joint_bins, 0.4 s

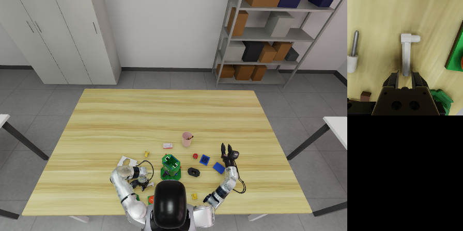R joints -28 -21 -49 -8 24 48 30, 374 -324 262, 100 0 9, -3 94 35, 37. L joints -89 52 -120 -10 101 -47 4, 218 166 16, -2 6 -100, -94 -34 -1, 21. Camera -130 5 1116, 65 -2 -76, 0 -100 3

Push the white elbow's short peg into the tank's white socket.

128 128 128 128 128 128 128 108 120 126 106 129 123 155 125 64
